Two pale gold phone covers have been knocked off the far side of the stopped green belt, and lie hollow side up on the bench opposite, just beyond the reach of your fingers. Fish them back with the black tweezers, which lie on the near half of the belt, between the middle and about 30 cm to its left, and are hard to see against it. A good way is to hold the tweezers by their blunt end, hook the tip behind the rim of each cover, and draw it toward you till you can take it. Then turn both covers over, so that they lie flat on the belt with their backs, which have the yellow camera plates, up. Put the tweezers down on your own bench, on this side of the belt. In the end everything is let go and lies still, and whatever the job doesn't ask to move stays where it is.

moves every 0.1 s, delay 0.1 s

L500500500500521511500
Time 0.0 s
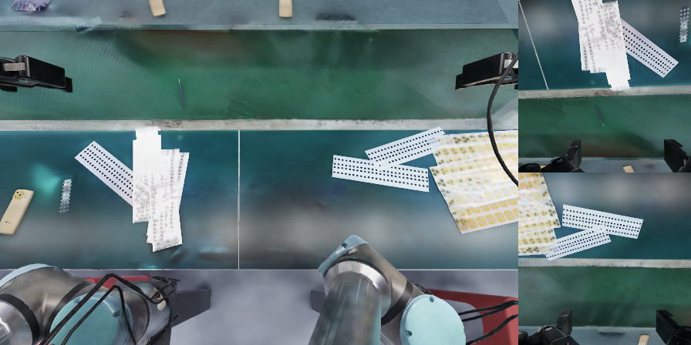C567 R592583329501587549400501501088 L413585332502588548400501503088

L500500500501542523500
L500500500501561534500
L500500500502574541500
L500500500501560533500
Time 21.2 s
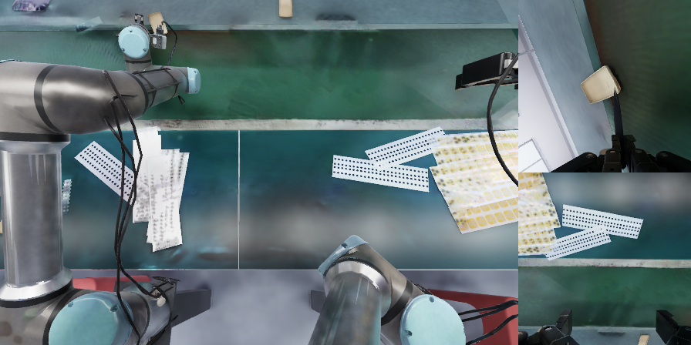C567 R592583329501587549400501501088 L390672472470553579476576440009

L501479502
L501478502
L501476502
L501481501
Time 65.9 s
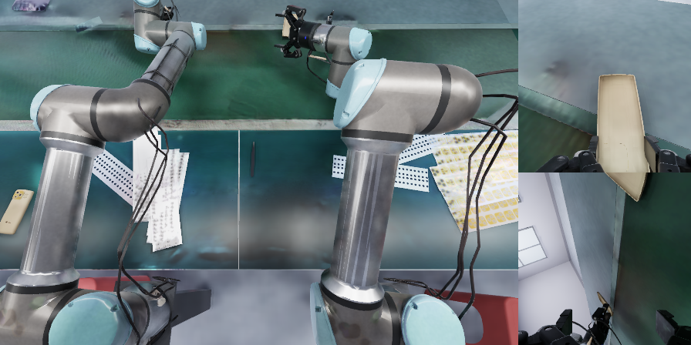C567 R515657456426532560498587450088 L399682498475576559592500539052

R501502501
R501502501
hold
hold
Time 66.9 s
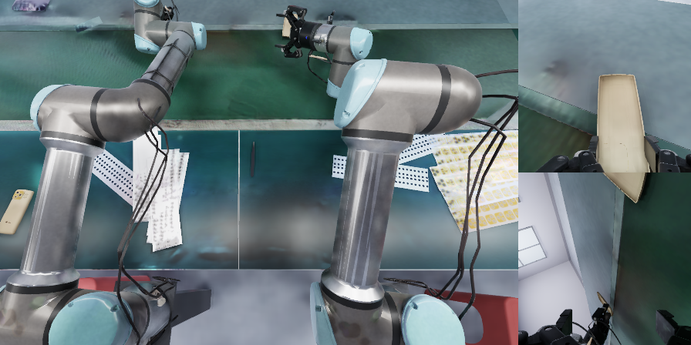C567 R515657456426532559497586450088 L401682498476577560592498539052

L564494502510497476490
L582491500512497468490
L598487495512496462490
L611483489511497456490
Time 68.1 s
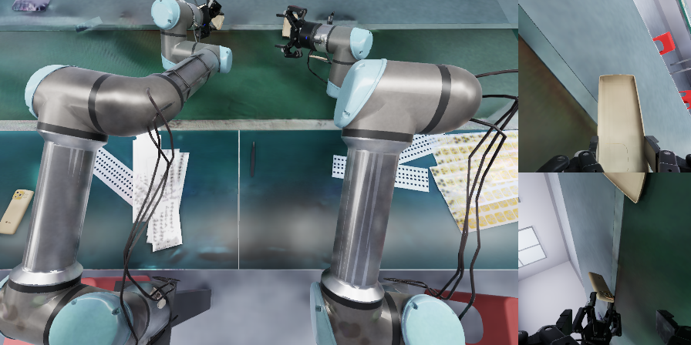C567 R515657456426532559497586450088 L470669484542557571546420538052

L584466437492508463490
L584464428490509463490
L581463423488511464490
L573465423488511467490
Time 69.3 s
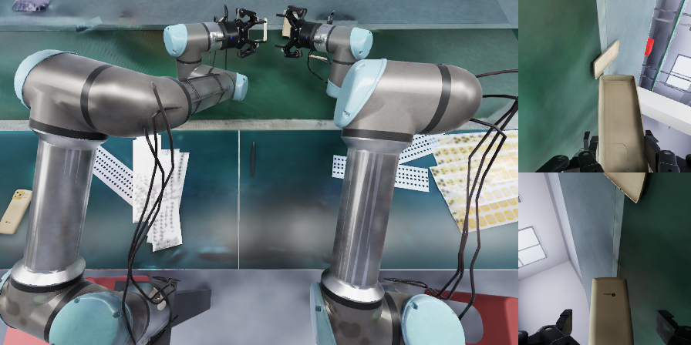C567 R515657456426532559497586450088 L507653448579533552503414550052

hold
hold
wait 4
R497501502500500500495
R494501505500500500495
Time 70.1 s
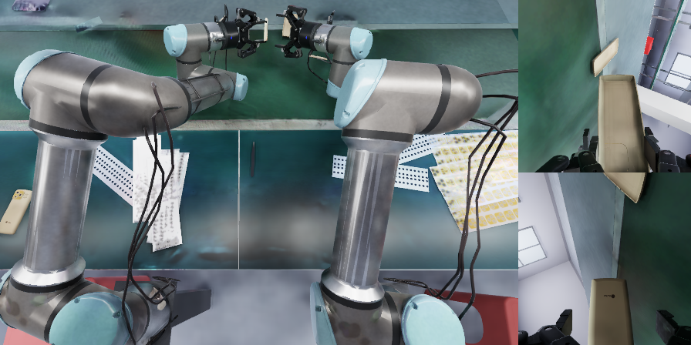C567 R515657456426532559497586450088 L507652448579532551503413550052

R492502506500500500495
R491504508
R490505508
R491505507
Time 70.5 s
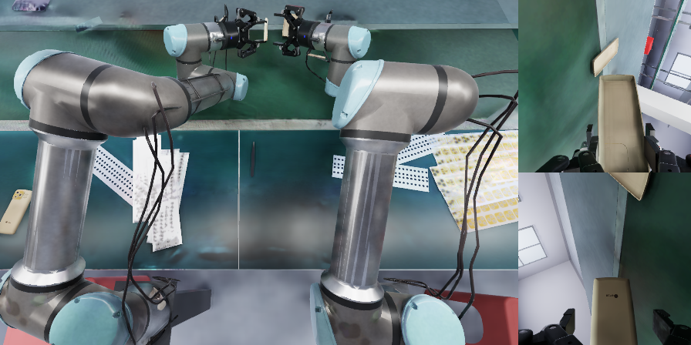C567 R513657458426532559498587450083 L507652448579532551503413550052

R491505507
R492505506
R492505505
R493505504
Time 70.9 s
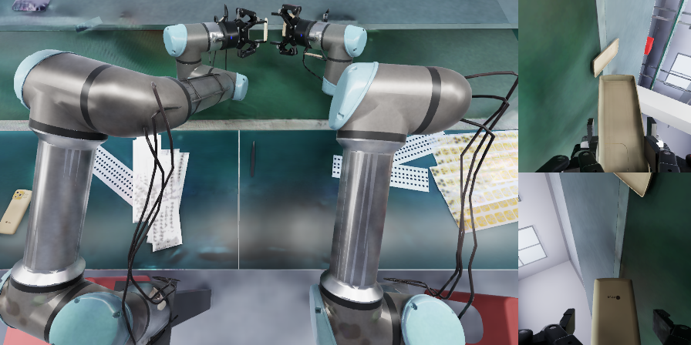C567 R511657459426532559498587450083 L507652448579532551503413550052

R493504504
R494504503
R495504503
R496504502
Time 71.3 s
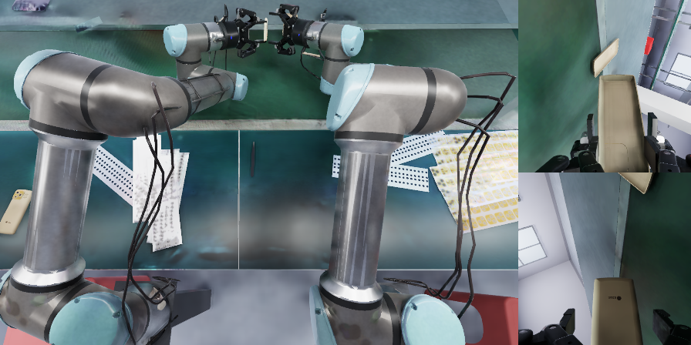C567 R510658460426532559498587450083 L507652448579532551503413550052

R496504502
R496503502
R496503501
R496503501
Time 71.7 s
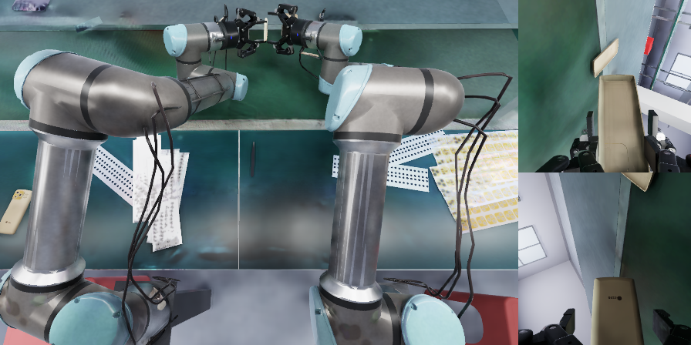C567 R508658460426532559498587450083 L507652448579532551503413550052

R496503501
R496503501
R496503501
R496503501
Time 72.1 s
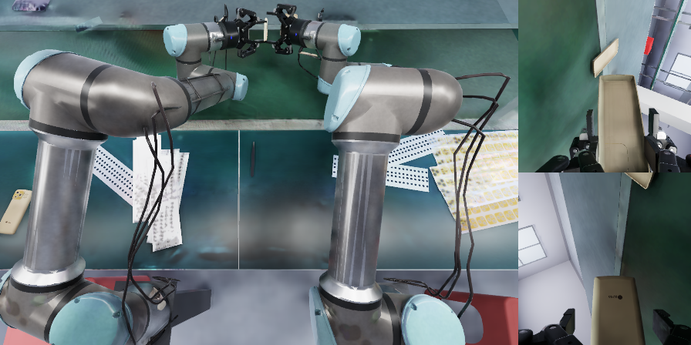C567 R507658461426532559498587450083 L507652448579532551503413550052

R496503501
R496503501
R496503501
R497503501500501501460
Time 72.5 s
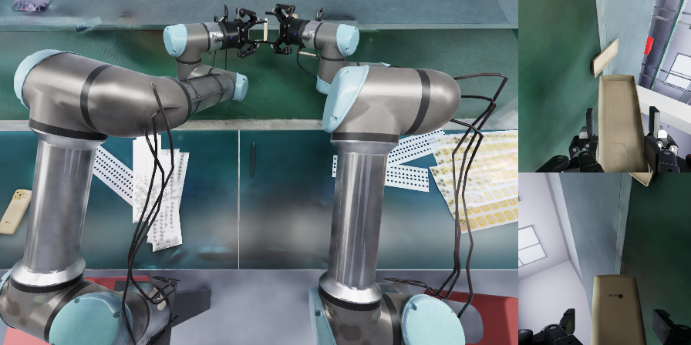C567 R506658461426532559498586450083 L507652448579532551503413550052

R498503501500501501460
R499503500500500500460
R500503500
R500503500500500500460
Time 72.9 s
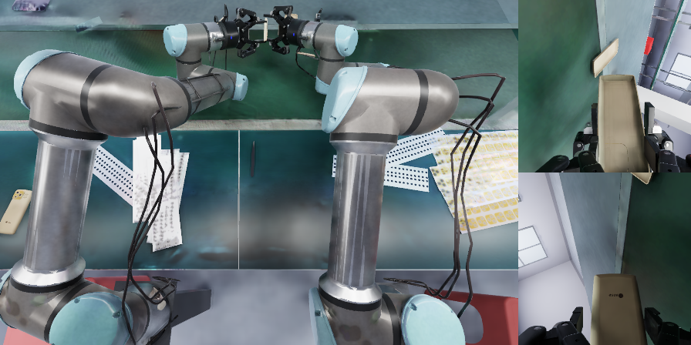C567 R506658461426532560497586450055 L506652448579532552503413549052

R501502500500500500460 L501502499
R501501500500500500460 L501502499
R501501500500500500460 L501502499
L501502499
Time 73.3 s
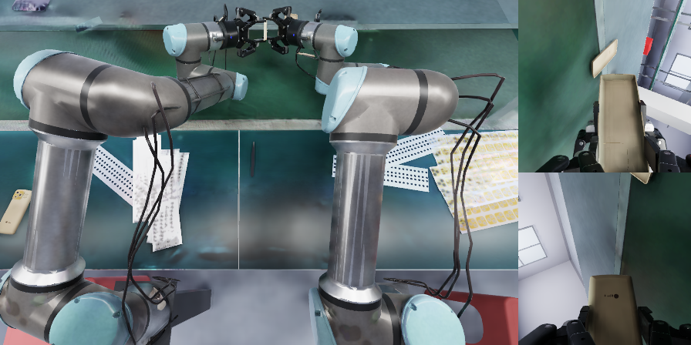C567 R506659461426532559497586450055 L506652448579532552503413550052

L501501499
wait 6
L501501499500500500536
L500501499500500500536
L500501499500500500536
L500500499500500500536
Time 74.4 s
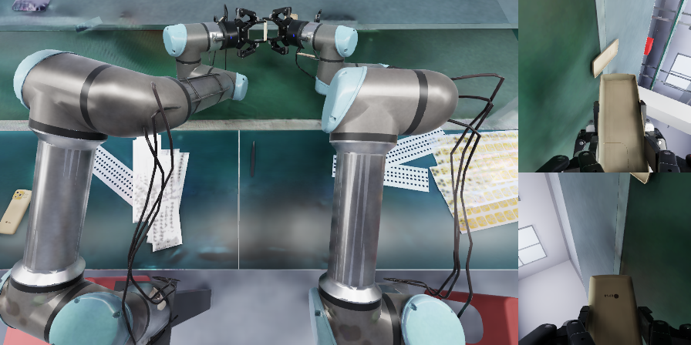C567 R506659461426532559497586450055 L507652448579532551503413550053

R506500501 L496500500500500500534
R511500500 L489499502500499500517
R515502500 L485499502
R518503499500500499490 L481499502
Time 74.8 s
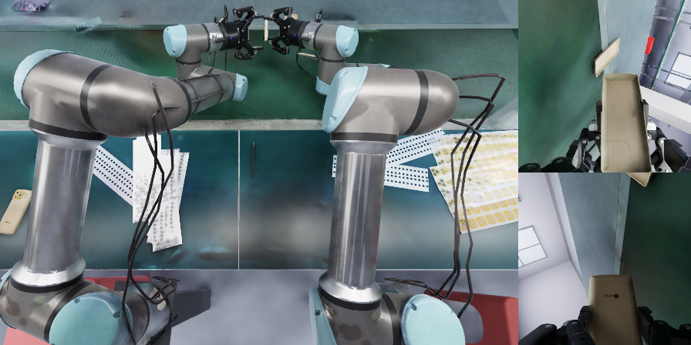C567 R507659461426532560497587450055 L506653448579533551503414550087

R517506499502498491490 L480498502
R516508498504496483490 L479497502
R515510498505494477490 L479497502
R514513499506493472490 L479497502
